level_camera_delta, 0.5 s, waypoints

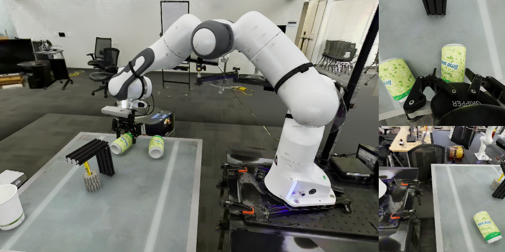R -295 540 847, -8 97 -24, -92 2 39, 88. Camera 573, 1 47 88, 100 -1 0

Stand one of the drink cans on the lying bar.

R494504500500501502456
